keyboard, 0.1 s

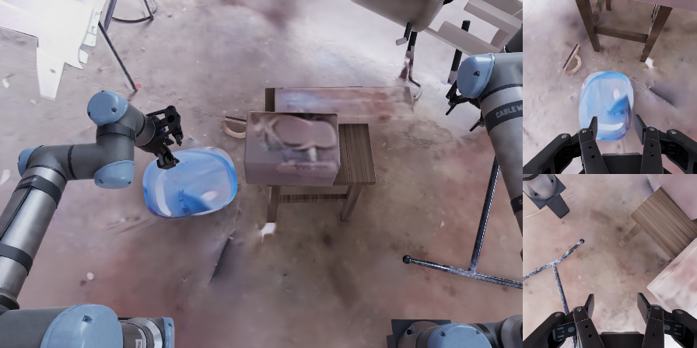R 488 848 527, -16 98 -11, -74 -5 67, 66. L -259 967 502, 21 96 16, 31 9 -95, 57. Camera 1381, -1 91 41, 100 1 0

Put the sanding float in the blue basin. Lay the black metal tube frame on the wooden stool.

R> d14 f20 s15 i1 q1 l2 x10 L> d4 f22 w18 i1 e2 x1
